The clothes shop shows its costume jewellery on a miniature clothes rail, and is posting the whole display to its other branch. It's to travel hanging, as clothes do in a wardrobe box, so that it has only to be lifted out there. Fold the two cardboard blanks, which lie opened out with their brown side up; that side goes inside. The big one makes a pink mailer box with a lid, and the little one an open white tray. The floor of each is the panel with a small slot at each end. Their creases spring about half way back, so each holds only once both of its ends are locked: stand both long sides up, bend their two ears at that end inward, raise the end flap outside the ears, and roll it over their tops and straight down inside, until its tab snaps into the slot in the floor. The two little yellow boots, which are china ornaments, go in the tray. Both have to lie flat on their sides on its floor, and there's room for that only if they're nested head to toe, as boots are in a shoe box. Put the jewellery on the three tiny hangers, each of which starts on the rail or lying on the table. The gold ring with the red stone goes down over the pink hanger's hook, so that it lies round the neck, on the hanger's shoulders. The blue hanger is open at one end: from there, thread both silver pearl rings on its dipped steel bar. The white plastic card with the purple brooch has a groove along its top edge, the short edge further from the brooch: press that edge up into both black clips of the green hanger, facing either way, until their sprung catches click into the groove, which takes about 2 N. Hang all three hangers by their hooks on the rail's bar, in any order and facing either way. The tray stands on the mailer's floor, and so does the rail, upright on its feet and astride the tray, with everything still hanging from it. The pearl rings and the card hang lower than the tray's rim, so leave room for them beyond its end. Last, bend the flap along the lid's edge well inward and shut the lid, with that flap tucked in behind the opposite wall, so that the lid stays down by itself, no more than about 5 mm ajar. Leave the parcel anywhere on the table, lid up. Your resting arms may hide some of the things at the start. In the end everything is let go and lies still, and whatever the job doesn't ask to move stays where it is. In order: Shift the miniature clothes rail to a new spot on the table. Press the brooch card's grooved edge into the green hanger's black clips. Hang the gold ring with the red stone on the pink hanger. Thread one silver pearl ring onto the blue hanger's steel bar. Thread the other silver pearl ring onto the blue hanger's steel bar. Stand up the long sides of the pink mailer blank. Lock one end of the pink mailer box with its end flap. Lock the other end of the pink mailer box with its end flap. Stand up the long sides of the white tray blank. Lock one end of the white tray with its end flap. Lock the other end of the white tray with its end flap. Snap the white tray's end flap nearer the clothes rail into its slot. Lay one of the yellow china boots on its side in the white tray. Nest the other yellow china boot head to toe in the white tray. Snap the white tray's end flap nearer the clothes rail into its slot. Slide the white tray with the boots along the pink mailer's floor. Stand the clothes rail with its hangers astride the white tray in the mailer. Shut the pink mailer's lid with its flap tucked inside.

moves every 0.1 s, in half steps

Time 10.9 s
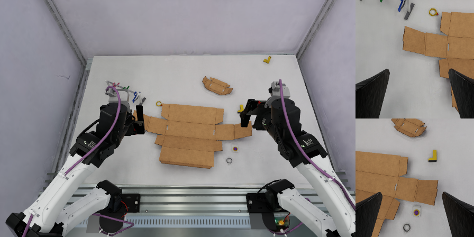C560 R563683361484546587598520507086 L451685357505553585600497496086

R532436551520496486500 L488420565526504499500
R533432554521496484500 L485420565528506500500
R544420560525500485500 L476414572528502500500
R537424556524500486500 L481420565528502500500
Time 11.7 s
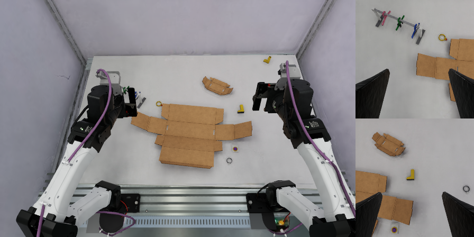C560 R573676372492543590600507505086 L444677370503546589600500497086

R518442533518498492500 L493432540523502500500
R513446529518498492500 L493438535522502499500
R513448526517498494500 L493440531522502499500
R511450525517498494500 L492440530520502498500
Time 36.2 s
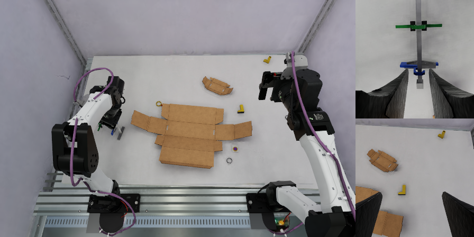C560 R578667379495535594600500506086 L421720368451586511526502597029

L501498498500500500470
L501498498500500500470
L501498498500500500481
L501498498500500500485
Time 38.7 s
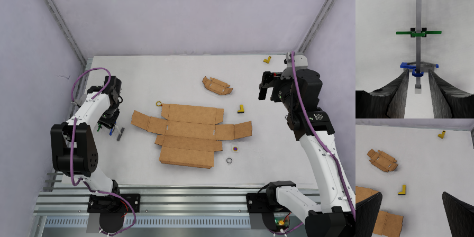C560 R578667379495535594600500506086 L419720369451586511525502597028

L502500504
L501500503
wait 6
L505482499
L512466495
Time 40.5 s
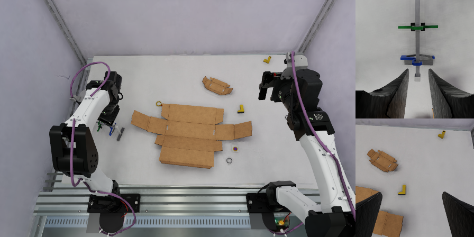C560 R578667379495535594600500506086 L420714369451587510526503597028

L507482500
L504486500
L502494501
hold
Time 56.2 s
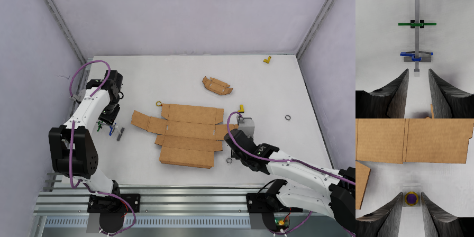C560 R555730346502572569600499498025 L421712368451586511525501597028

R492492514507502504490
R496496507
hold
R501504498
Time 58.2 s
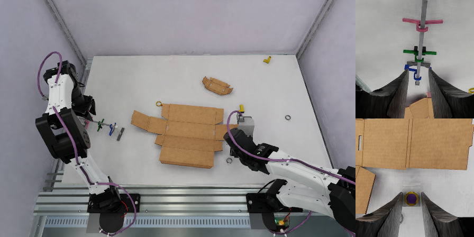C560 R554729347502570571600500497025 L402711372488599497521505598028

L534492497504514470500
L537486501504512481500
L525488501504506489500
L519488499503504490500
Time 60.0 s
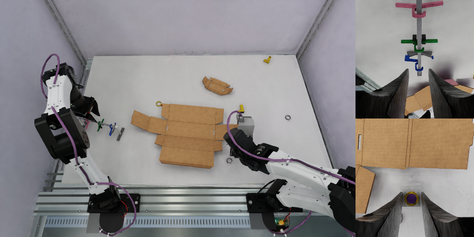C560 R554729347502570571600500497025 L407712371499600498528502596028

L498544499
L497542501
L497538501
L497536501
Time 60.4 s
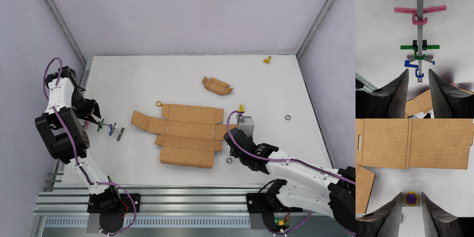C560 R554729347502570571600500497025 L407716371499600498528502596028

L497534501
L498532499
L498532499
L498534499
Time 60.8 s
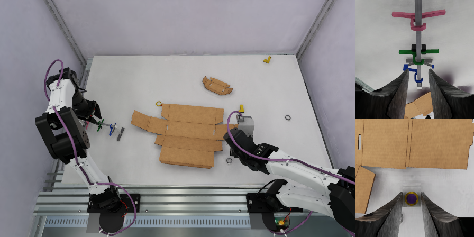C560 R554729347502570571600500497025 L407718371499600499527501596028

L499532497
L499526497
L499522497
L499522495
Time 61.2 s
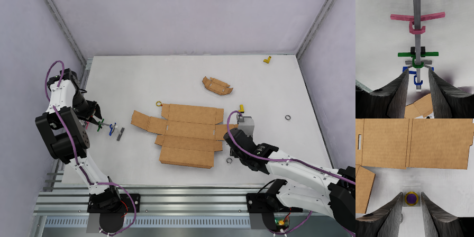C560 R554729347502570571600500497025 L407719372499600500527501596028

L499522495
L499522495
L500518496
L499512497
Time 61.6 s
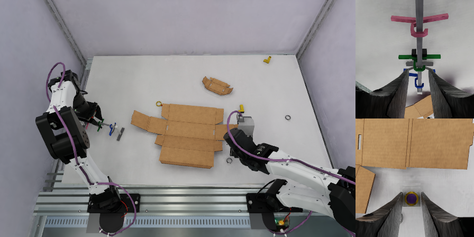C560 R554729347502570571600500497025 L407721371499600499528501596028

L498508499
L498506499
hold
hold
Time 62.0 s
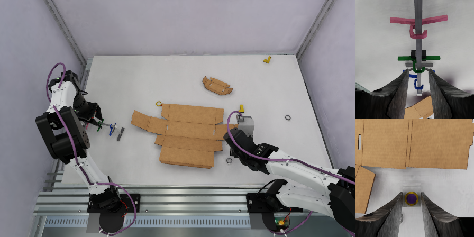C560 R554729347502570571600500497025 L407721371499600500527501596028

hold
hold
hold
hold
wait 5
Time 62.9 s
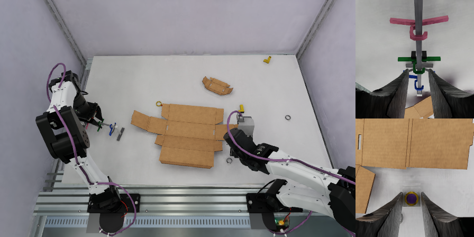C560 R554729347502570571600500497025 L407721371499600499528501596028

L501498498500498500472
L501498498500498500472
L501498498500498500481
L500498500500498500485
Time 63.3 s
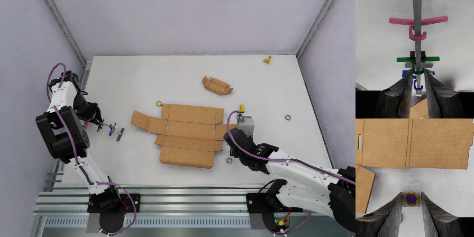C560 R554729347502570571600500497025 L407721371499600499528501596016

L500498500500498500485
L500498500500498500485
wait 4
L500494500
L500490500
L499486497
L499482495
L500482496
L499484497
L499484497
L499484497
L499484497
L499484497
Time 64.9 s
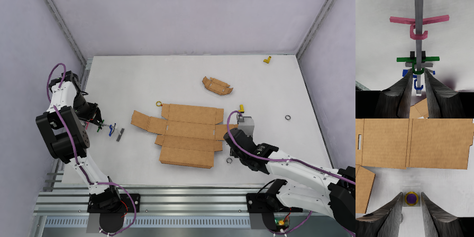C560 R554729347502570571600500497025 L407721371499600498528502596016

L498484499
L498486503
L497488505
L496492507
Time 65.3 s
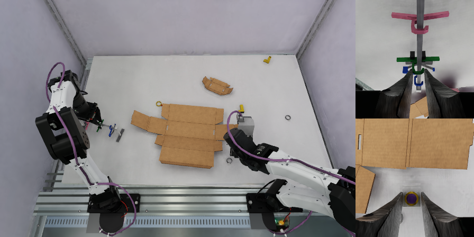C560 R554729347502570571600500497025 L408720370499600498528502596016

L497498505
L498500503
L498502503
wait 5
L498500499
L496500495
L495500488
L494500483
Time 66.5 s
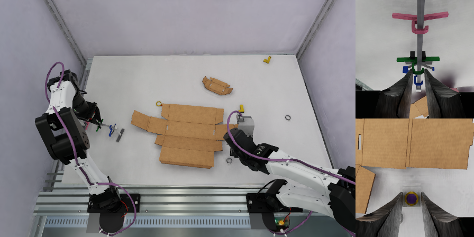C560 R554729347502570571600500497025 L407719370499600499527501596016

L496500479
L496504475
L499510469
L499512469497504498490
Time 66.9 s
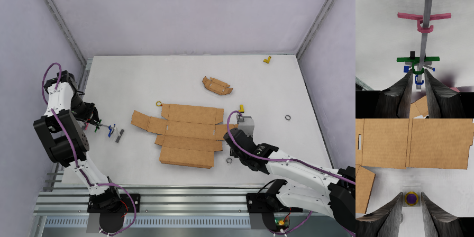C560 R554729347502570571600500497025 L406718368499600500525501597016

L501510475497506498490
L501508482498506499490
L503508488498506499490
L503510488498506499490
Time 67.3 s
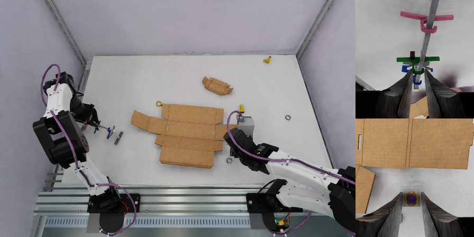C560 R554729347502570571600500497025 L406718367499600500525500597016

L503510488497506498490
L504510489497506498490
L504508489497506498490
L502506492
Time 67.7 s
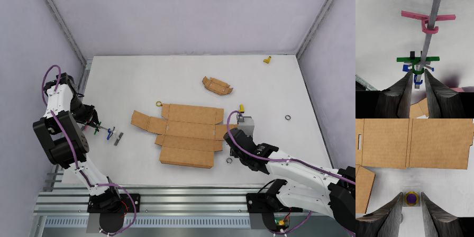C560 R554729347502570571600500497025 L406719366499600499526501596016

L503504495
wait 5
L500500504
L501500505
L502498508
L501498510
L501498510
L501498510
L500498504
L498498496
L496498491
L495498485
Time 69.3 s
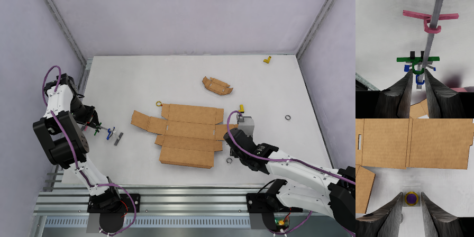C560 R554729347502570571600500497025 L406719365499600498528502596016

L496498484
L495498481
L495498481
L494498483
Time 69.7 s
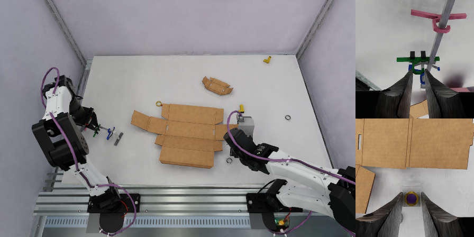C560 R554729347502570571600500497025 L405719363499600498527502596016

L495500488
L497500494
L499500495
L499500495
L499500495
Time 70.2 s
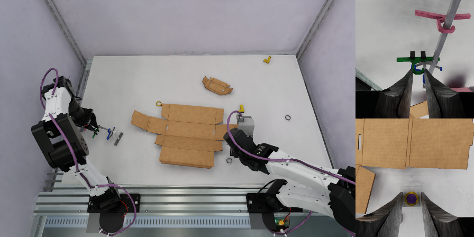C560 R554729347502570571600500497025 L405719362499600498527502596016

hold
hold
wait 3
L499502495
L497502489
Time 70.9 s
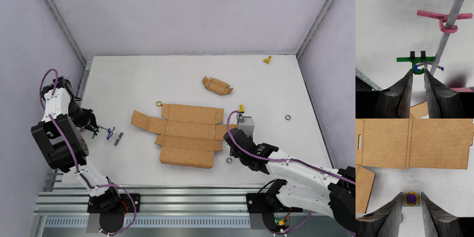C560 R554729347502570571600500497025 L405719361499600498528502596016

L496502484
L494500483
L494500483
L495500485
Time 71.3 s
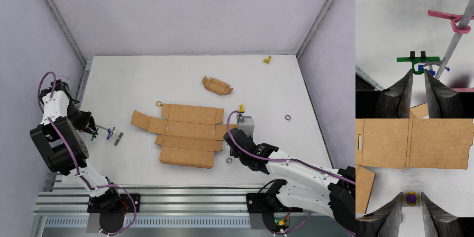C560 R554729347502570571600500497025 L404719359499600498527502596016

L497500489
L498500496
hold
hold
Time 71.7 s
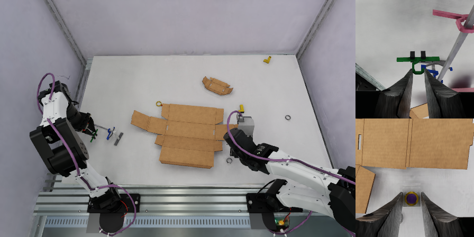C560 R554729347502570571600500497025 L404719357499600498528502596016

hold
L499476495
L497450489
L497450489
L497456494
L500472496
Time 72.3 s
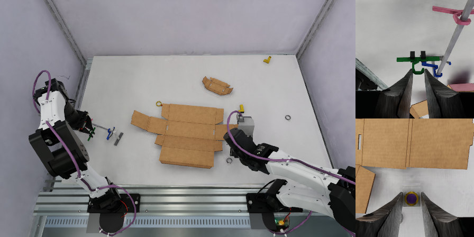C560 R554729347502570571600500497025 L403714357498600500527500596016

L503486495
L501488498
L500488500
L499490502
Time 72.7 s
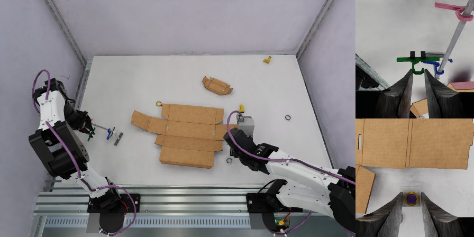C560 R554729347502570571600500497025 L403713356499600500528501596016

L499494502
hold
hold
hold
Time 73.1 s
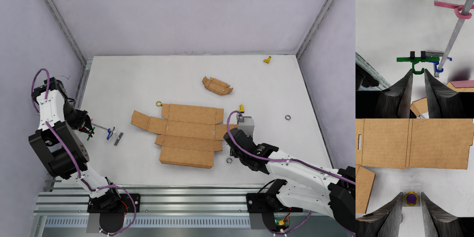C560 R554729347502570571600500497025 L403712356499600499528501596016

hold
hold
hold
hold
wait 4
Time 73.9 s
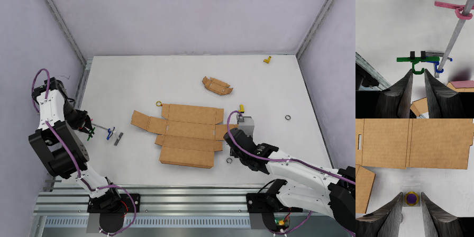C560 R554729347502570571600500497025 L403712356499600499528501596016

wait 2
R493492512491480492490 L528482516516518500490
R486486524479460485490 L554464531532536498490
R477478535470442480490 L579448544544552496490
R472476537463430476490 L596436549552560494490
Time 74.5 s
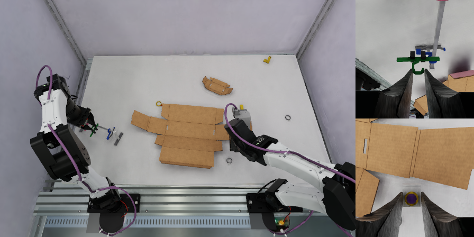C560 R552726352497576565599496509025 L408708360501599510540491591016

R470480527460420477490 L603442546556564491490
R472486521459416476490 L604456544553566489490
R474486517462412485490 L605470543552566491490
R473486514465410493490 L605472545553568492490
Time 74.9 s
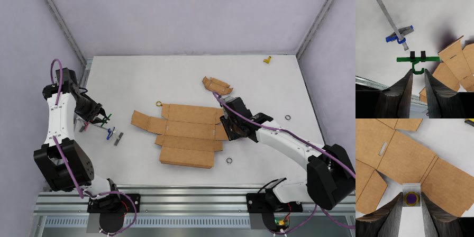C560 R548723360485586548590491543025 L422700366511594531564470570016

R473482514466408499490 L608476545556568491490
R470480515467408504490 L608474545559568490490
R468476516472408512490 L608476545561568491490
R467476513477408519490 L611478544563568491490
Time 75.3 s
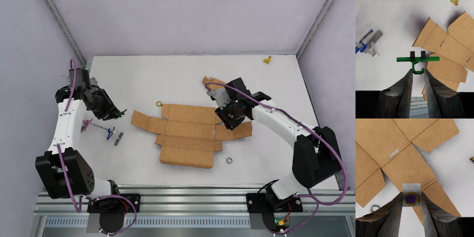C560 R545719366472591531571498571025 L435699369524587544579456544016

R468474511483410529490 L612480542565568492490
R463472511486410536490 L615478542568568491490
R461470512492414542490 L616476540568568491490
R458466512497416549490 L617474538571568490490
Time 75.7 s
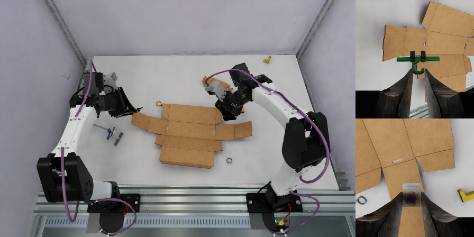C560 R541715373454588513540508591025 L450699373542574553585447507016

R457462510504422556490 L618476532572568489490
R458458512512428563490 L618478527572568489490
R457454514518434568490 L620478521574568488490
R453450517520436572490 L621478520575568486490
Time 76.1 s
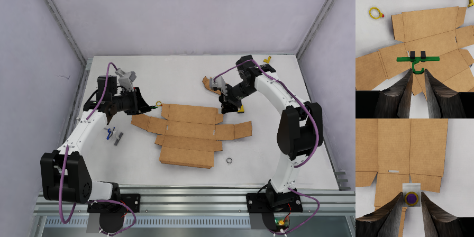C560 R537711380432573498503506600025 L467699376563556554578448463016

R459458506512452558490 L623488516574568485490
R467468492505468542490 L623496512573568487490
R476476477497482529490 L621502506574566485490
R481478473495490520490 L621504499576566482490
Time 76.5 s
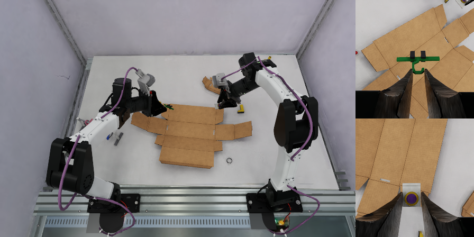C560 R534709383422563491487498599025 L483703378580540545560459431016

R485480478493494517490 L620508493577564480490
R489482480494496515490 L618510488578564478490
R490484482493498512490 L618510484580564477490
R494488487494498510490 L617508478581564476490
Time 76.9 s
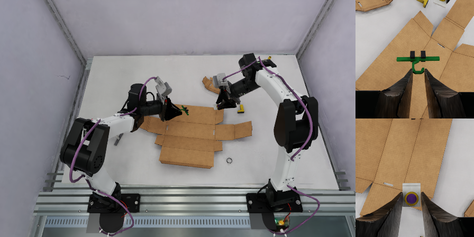C560 R533707381420559489485499599025 L499711378593524529535477409016

R479494488496500507490 L584492479565548480490
R465500489 L551476481549532484490
R450508490 L524456486536518486490
R439510490 L515456490528514488490
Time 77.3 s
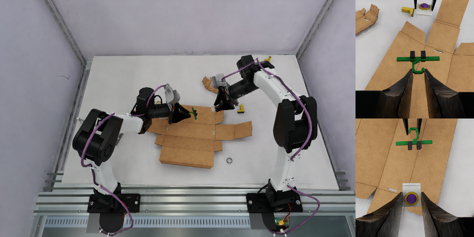C560 R529708379419556486485503599025 L507713377597516519521492402016

R432506490 L512464488519510491490
R435500497505502499490 L510470487516510493490
R456494504507504500490 L509476489511508493490
R474492508507506500490 L505482491507504495490
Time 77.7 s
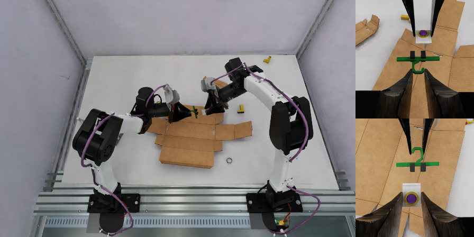C560 R521710377418555484483504598025 L507710377598512517517498401016

R489492510508506498490 L502488492
R496494507506506497490 L501494494
R496492507506504497490 L500500493
R499492506508504498490 L500506493
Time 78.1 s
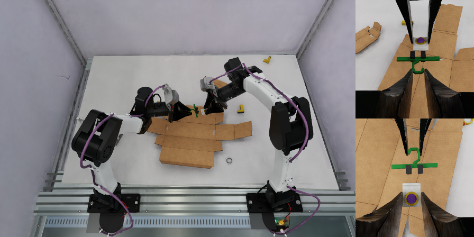C560 R520710377418555485485504599025 L508708376598510516516501401016

R499494506508502498490 L499508495
R500498504506502497490 L499508497
R500504504 L500504500
R499508502
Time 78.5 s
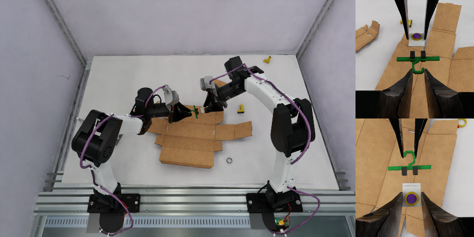C560 R520708378418556488486500599025 L508709376598510516516500401016

R500508500
R503506499
R503504499
hold
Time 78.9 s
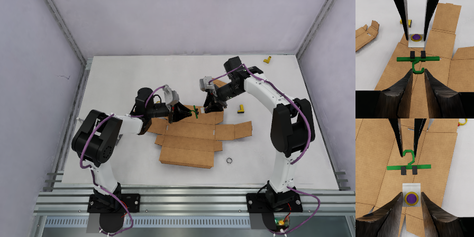C560 R520709378418557488486500599025 L508709376598510516516500401016

hold
hold
hold
hold
hold
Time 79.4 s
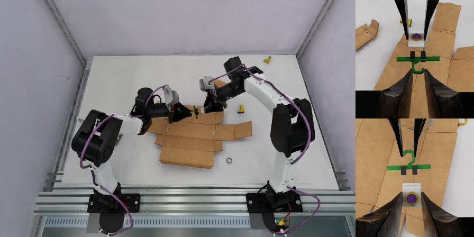C560 R520709378418557488486500599025 L508709376598510516516499401016

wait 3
R493504496497496501490
R488506493496494502490
R487506495495492504490
R488504497497494505490
